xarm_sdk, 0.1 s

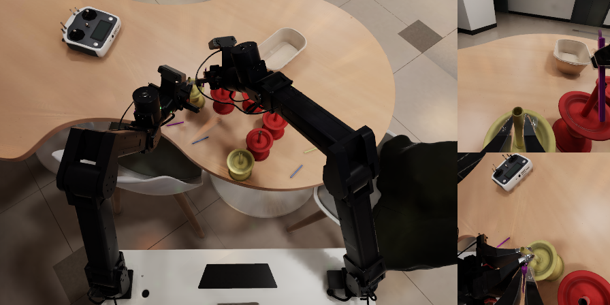R 519 73 174, 54 66 -51, 46 -75 -48, 3. L 541 132 105, 82 -52 -24, -53 -85 3, 9. Camera -43 12 902, 41 1 -91, -1 -100 -1
right.set_servo_cartesian([519.3, 72.6, 173.8, -137.2, -45.4, -1.7])
right.set_gripper_position(30)
left.set_servo_cartesian([540.6, 132.2, 105.0, 172.6, -76.1, -24.9])
left.set_gripper_position(90)

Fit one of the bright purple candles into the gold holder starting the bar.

right.set_servo_cartesian([525.7, 91.5, 188.5, -141.9, -57.2, 8.0])
right.set_gripper_position(0)
left.set_servo_cartesian([540.8, 132.3, 105.0, 172.7, -76.1, -25.1])
left.set_gripper_position(0)
